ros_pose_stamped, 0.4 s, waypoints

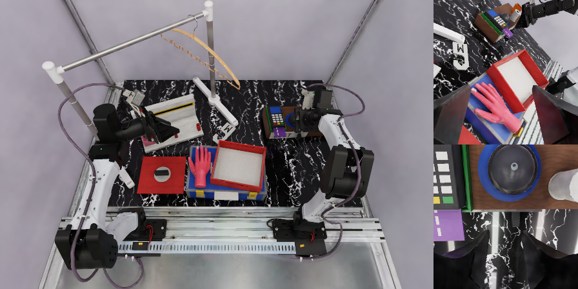R 397 -349 109, 55 2 -84, 6 -100 2, 41. L 274 168 300, 53 -84 -13, -68 -51 53, 78. Camera -171 12 947, 50 0 -86, 0 -100 0
right_pose: {position: {x: 0.3969, y: -0.3494, z: 0.1088}, orientation: {x: 0.957, y: 0.034, z: 0.287, w: 0.001}}
right_gripper: {position: 0.0407}
left_pose: {position: {x: 0.2744, y: 0.1676, z: 0.2998}, orientation: {x: 0.734, y: -0.168, z: 0.465, w: 0.466}}
left_gripper: {position: 0.0775}

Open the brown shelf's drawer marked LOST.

right_pose: {position: {x: 0.3922, y: -0.3663, z: 0.0952}, orientation: {x: 0.948, y: 0.029, z: 0.316, w: -0.003}}
right_gripper: {position: 0.0397}
left_pose: {position: {x: 0.2743, y: 0.1675, z: 0.2996}, orientation: {x: 0.734, y: -0.167, z: 0.464, w: 0.466}}
left_gripper: {position: 0.0774}
